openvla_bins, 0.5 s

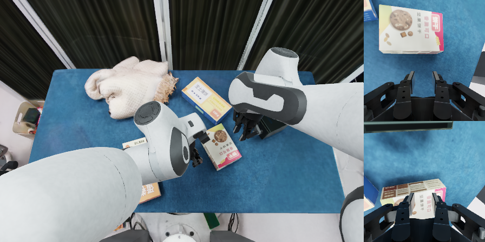R 209 43 812, -15 66 73, 41 72 -56, 30. L 49 118 776, 39 42 82, 41 72 -56, 30. Camera 874, 0 -37 -93

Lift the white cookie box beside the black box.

134 129 138 128 128 127 90 134 131 138 128 128 127 90
